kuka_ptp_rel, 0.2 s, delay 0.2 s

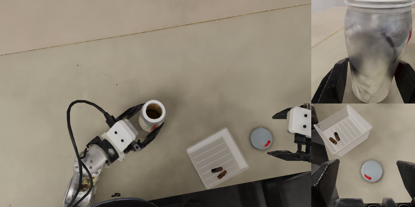R joints -48 -100 85 32 79 -39 83, 206 -305 109, 21 68 -71, 95 -31 -1, 71. L joints -15 5 -19 -13 5 21 -34, 289 -64 73, 54 -82 -18, -84 -53 -12, 50. Camera 56 -38 981, 28 -4 -96, -14 -99 0

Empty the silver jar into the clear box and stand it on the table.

R: GRIP(72.0)
L: PTP_REL {A1 0.39, A2 -0.22, A3 0.26, A4 2.11, A5 -0.32, A6 -2.13, A7 0.04}
L: GRIP(7.7)
